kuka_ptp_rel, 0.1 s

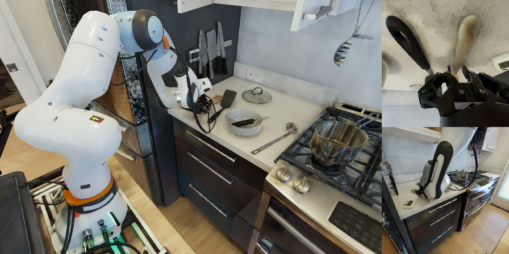R joints 32 47 -12 -109 -6 192 18, 694 262 15, 56 13 -82, -24 97 -1, 40. Camera -34 -491 652, 51 62 -60, 76 -65 -3

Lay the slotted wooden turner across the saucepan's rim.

PTP_REL {A1 -0.12, A2 -0.06, A3 0.10, A4 -0.06, A5 -0.11, A6 0.03, A7 -0.09}
GRIP(35.8)
